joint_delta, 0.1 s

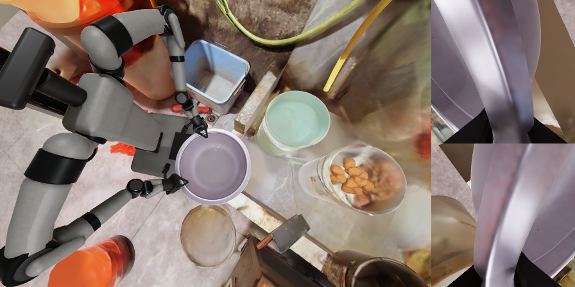R joints -46 87 -112 -130 -59 35 -5, 222 -219 301, 58 16 -80, 60 58 55, 16. L joints -52 57 -110 -117 -53 25 -4, 276 57 281, 45 -52 -73, -31 67 -67, 17. Camera 465 -149 1063, -16 21 -97, 98 17 -12

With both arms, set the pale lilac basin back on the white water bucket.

R502498498499498512499484 L501498502503503498495483
